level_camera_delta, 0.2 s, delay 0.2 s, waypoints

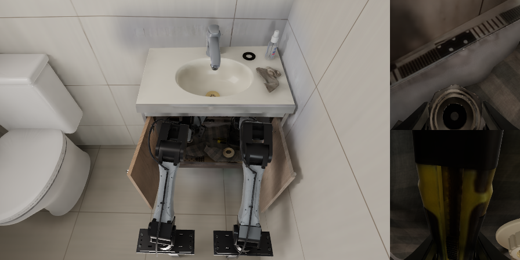R 161 958 597, -24 95 22, -16 19 -97, 31. L 15 954 685, 41 66 62, 84 -1 -54, 45. Camera 1293, -2 82 57, 100 2 0

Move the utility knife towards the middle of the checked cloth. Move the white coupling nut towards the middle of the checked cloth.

R500486506504500499489 L502486504502501499493
